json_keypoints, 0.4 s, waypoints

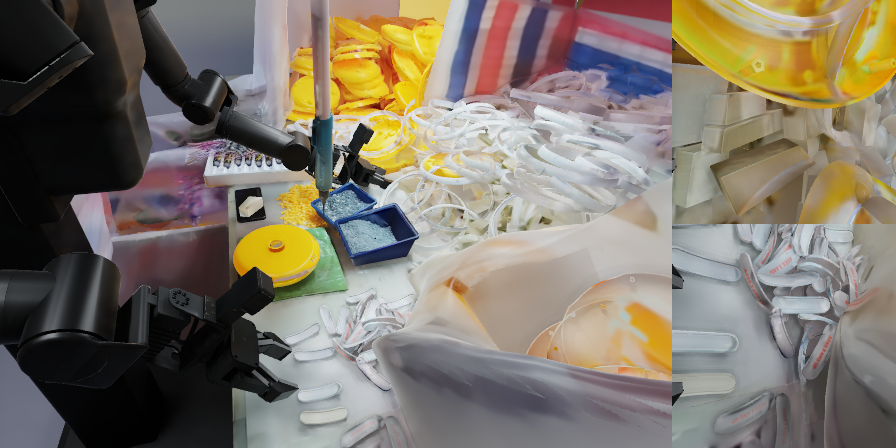R 227 -353 76, 69 0 -73, 0 -100 0, 59. L 609 255 20, 89 11 -43, 12 -99 0, 68. Camera 226 -718 613, 18 79 -59, 97 -23 -1
{"right": {"points": [145.0, -353.7, 163.8, 227.2, -314.0, 76.5, 227.5, -392.7, 76.5]}, "left": {"points": [501.4, 242.5, 72.1, 613.9, 211.5, 19.9, 603.5, 299.4, 20.2]}}

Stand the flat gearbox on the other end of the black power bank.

{"right": {"points": [136.2, -353.3, 190.1, 213.2, -310.3, 99.5, 216.4, -390.4, 99.6]}, "left": {"points": [502.7, 242.7, 72.2, 615.2, 211.5, 19.8, 604.7, 300.0, 20.2]}}
